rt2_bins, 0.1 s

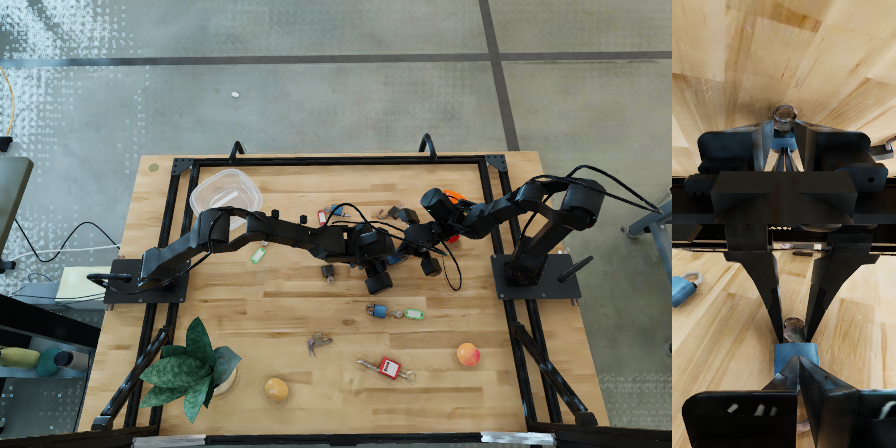R 64 -152 25, -23 75 -63, 95 30 1, 0. L 52 -111 12, 16 -55 -82, 96 28 0, 19. Camera -312 10 1037, 42 0 -91, -1 -100 -1

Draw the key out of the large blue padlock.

0 128 128 128 128 128 128 255 128 130 128 128 128 128 227
